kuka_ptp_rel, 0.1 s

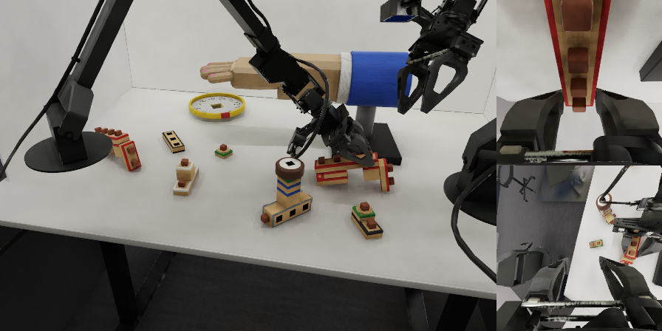R joints 2 -7 34 19 93 -102, 185 -217 236, -49 31 -81, 87 26 -43, 65. L joints -47 35 14 -85 30 -64, 283 -166 79, 0 -73 -69, 100 0 -1, 31. Camera -451 -73 476, 84 17 -52, 20 -98 0

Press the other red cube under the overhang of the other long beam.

R: GRIP(64.5)
L: PTP_REL {A1 0.04, A2 -0.02, A3 -0.10, A4 0.30, A5 0.18, A6 -0.36}
L: GRIP(52.0)
